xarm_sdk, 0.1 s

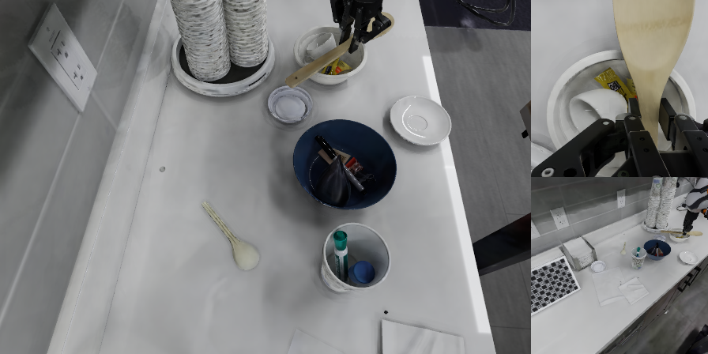R 607 -267 75, 2 0 -100, -69 73 -1, 23. Camera 748 307 573, 3 -45 -89, -100 -5 0
arm.set_servo_cartesian([606.8, -266.9, 74.8, -179.3, 0.6, -136.7])
arm.set_gripper_position(223)

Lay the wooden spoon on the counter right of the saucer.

arm.set_servo_cartesian([604.4, -267.1, 109.9, -179.8, -0.1, -136.7])
arm.set_gripper_position(2)
